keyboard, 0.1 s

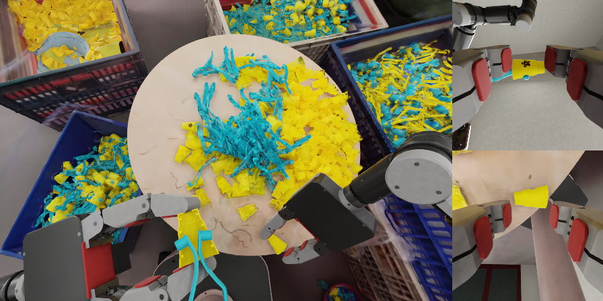R 196 637 -84, -29 86 -41, 67 -12 -73, 66. L -11 273 -24, 87 -41 28, -30 0 95, 51. Camera 668, 8 96 28, 100 -9 0

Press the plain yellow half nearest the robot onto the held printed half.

L> x1
